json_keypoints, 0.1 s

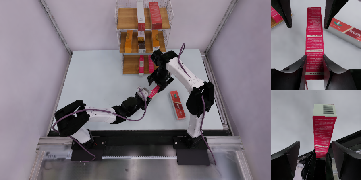R 303 -100 167, 6 4 -100, -70 -71 -7, 67. L 244 -59 138, 69 -69 -21, -71 -70 -1, 28. Camera -173 9 947, 50 1 -86, 0 -100 -2
{"right": {"points": [295.8, -105.1, 286.7, 333.8, -68.9, 170.3, 272.6, -130.9, 163.7]}, "left": {"points": [161.6, 24.4, 163.3, 227.6, -75.5, 138.1, 261.4, -41.9, 138.4]}}

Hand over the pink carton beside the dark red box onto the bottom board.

{"right": {"points": [280.8, -145.1, 317.5, 321.1, -98.7, 205.5, 270.7, -169.2, 192.4]}, "left": {"points": [164.4, 32.1, 159.1, 254.5, -43.8, 134.1, 266.1, -27.5, 134.3]}}
